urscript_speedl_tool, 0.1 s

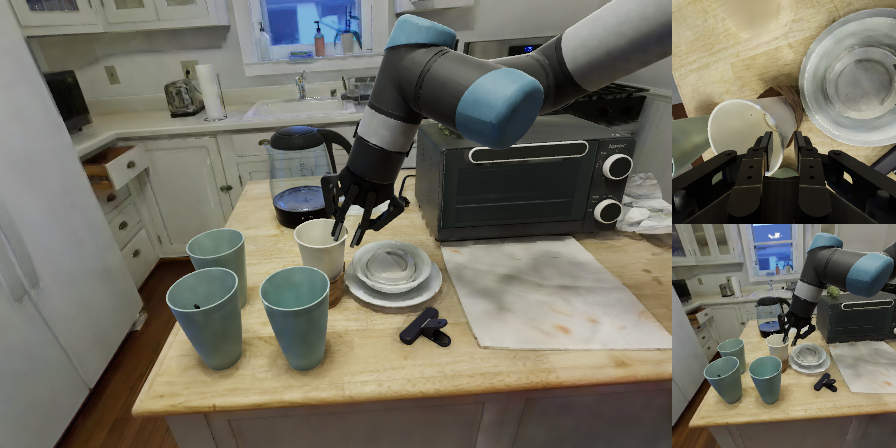R 1 279 484, -36 93 3, 91 35 -20, 22. Camera 409, -3 48 88, 100 6 0

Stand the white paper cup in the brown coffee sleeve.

speedl(in_tool([-0.006, 0.005, -0.119, 0.00, 0.00, 0.00]), a=5)
rq_move(190)
